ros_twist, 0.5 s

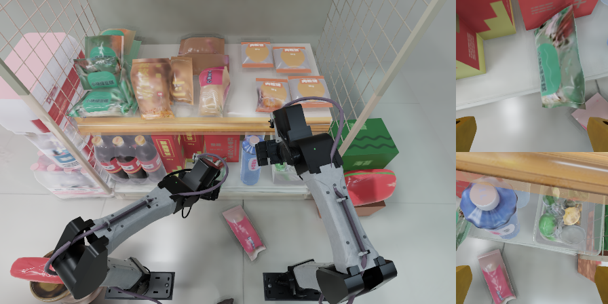R 313 -181 441, 58 0 -82, 14 -99 9, 93. L 304 65 260, 60 -4 -80, -20 -97 -11, 85. Camera -97 -38 1048, 55 1 -83, 1 -100 -1

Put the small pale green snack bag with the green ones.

right_twist: {linear: {x: -0.039, y: -0.186, z: -0.026}, angular: {x: 0.04, y: 0.16, z: -0.29}}
right_gripper: {position: 0.094}
left_twist: {linear: {x: 0.008, y: -0.081, z: -0.083}, angular: {x: 0.09, y: -0.13, z: -0.04}}
left_gripper: {position: 0.084}
